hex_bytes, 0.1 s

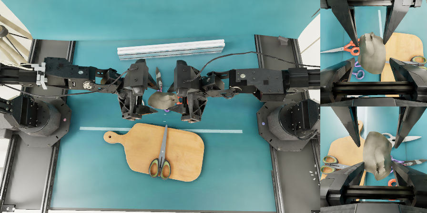R 26 589 199, -70 71 2, 3 1 100, 52. L -19 585 198, 75 66 -5, -6 -1 -100, 69. Camera 806, -1 96 29, 100 1 0

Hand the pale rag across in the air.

8037FE7FD800800800D11802800805800800800000
